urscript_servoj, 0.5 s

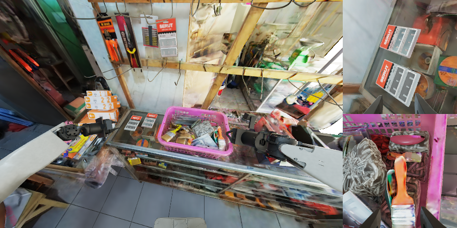R joints -18 -77 36 139 -114 -13 -55, 465 -230 220, 70 17 -69, -2 -97 -26, 38. L joints -13 75 -1 -107 13 -2 33, 558 388 183, 63 -53 -57, -75 -20 -63, 31. Torso joints -41. Base. Head 0 46. Camera 158 61 679, 70 1 -71, 0 -100 -1
servoj([-0.3134, -1.3373, 0.6370, 2.4194, -1.9827, -0.2272, -0.9521]) # right
rq_move(148) # right
servoj([-0.2266, 1.3132, -0.0224, -1.8747, 0.2249, -0.0429, 0.5702]) # left
rq_move(167) # left
set_torso([-0.041])
set_base([0.000, 0.000, 0.0000])
set_head([0.0000, 0.7957])

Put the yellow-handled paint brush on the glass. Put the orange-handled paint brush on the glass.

servoj([-0.3679, -1.3539, 0.6861, 2.4194, -1.9906, -0.2103, -0.9449]) # right
rq_move(145) # right
servoj([-0.1829, 1.2381, -0.0496, -1.9748, 0.3662, 0.0999, 0.6008]) # left
rq_move(165) # left
set_base([0.000, 0.000, 0.0003])
